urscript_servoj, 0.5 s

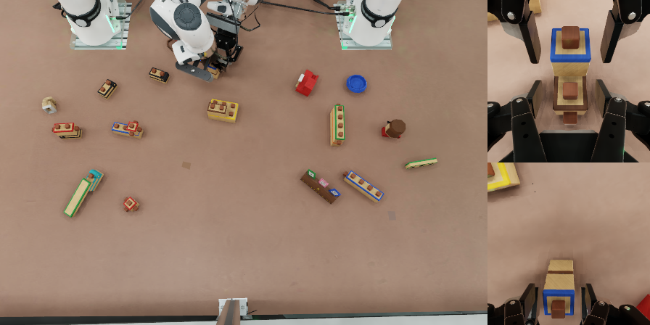R joints 31 18 31 -138 13 151 74, 185 -67 51, -24 11 -97, -42 -91 0, 61. L joints -87 32 3 -123 93 140 -146, 161 -54 20, 68 -31 -67, -42 -91 0, 60. Camera 885 16 1050, -32 2 -95, 1 100 2
servoj([0.5394, 0.3075, 0.5355, -2.4044, 0.2265, 2.6346, 1.2833]) # right
rq_move(80) # right
servoj([-1.5272, 0.5539, 0.0499, -2.1548, 1.6280, 2.4502, -2.5465]) # left
rq_move(81) # left

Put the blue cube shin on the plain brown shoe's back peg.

rq_move(197) # right
servoj([-1.5154, 0.5548, 0.0415, -2.1548, 1.6389, 2.4537, -2.5470]) # left
rq_move(198) # left
